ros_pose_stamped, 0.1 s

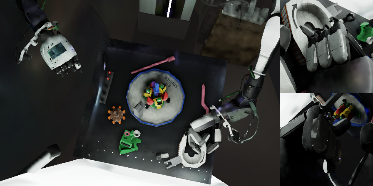R 427 -268 204, -16 42 -89, -75 -64 -17, 18, tips 20 94 72, 20 51 76, 16 74 8, 35 72 0, 52 73 -14. L 604 237 19, 64 19 -74, 26 -96 -1, 16, tips 33 -89 66, 30 -45 68, 20 -72 11, 36 -69 -3, 50 -67 -14. Camera 735 22 1182, -25 -5 -97, -22 98 0
right_pose: {position: {x: 0.4269, y: -0.2675, z: 0.2038}, orientation: {x: -0.892, y: 0.388, z: 0.164, w: 0.166}}
right_gripper: {position: 0.0182}
right_thumb: {thumb_x: 0.0198, thumb_y: 0.0941, thumb_z: 0.0717}
right_index: {index_x: 0.0202, index_y: 0.0507, index_z: 0.0757}
right_middle: {middle_x: 0.0159, middle_y: 0.0743, middle_z: 0.0085}
right_ring: {ring_x: 0.0352, ring_y: 0.0724, ring_z: -0.0004}
right_little: {little_x: 0.0515, little_y: 0.0731, little_z: -0.0141}
left_pose: {position: {x: 0.6039, y: 0.2373, z: 0.0192}, orientation: {x: -0.925, y: -0.122, z: -0.356, w: 0.053}}
left_gripper: {position: 0.0158}
left_thumb: {thumb_x: 0.0328, thumb_y: -0.0886, thumb_z: 0.0661}
left_index: {index_x: 0.0301, index_y: -0.0449, index_z: 0.0681}
left_middle: {middle_x: 0.0205, middle_y: -0.0718, middle_z: 0.0114}
left_ring: {ring_x: 0.0356, ring_y: -0.0695, ring_z: -0.0030}
left_little: {little_x: 0.0500, little_y: -0.0675, little_z: -0.0145}

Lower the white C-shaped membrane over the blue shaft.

right_pose: {position: {x: 0.4269, y: -0.2676, z: 0.2038}, orientation: {x: -0.891, y: 0.388, z: 0.165, w: 0.167}}
right_gripper: {position: 0.0240}
right_thumb: {thumb_x: 0.0198, thumb_y: 0.0937, thumb_z: 0.0717}
right_index: {index_x: 0.0202, index_y: 0.0509, index_z: 0.0756}
left_pose: {position: {x: 0.6043, y: 0.2377, z: 0.0220}, orientation: {x: -0.925, y: -0.122, z: -0.356, w: 0.053}}
left_gripper: {position: 0.0000}
left_thumb: {thumb_x: 0.0328, thumb_y: -0.0887, thumb_z: 0.0661}
left_index: {index_x: 0.0302, index_y: -0.0442, index_z: 0.0683}
